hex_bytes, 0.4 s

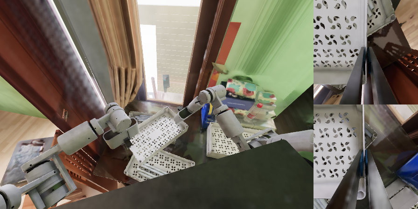R 129 721 489, -21 94 28, 80 0 60, 3. L -177 720 314, 1 100 -3, -80 -1 -60, 3. Base. Head -16 52. Camera 853, -2 76 65, 100 3 0

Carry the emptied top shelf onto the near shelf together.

3DD5E567F6D67F6B56FFF7BB8D980B7C37FAB7DFFF7FA8057F7800800
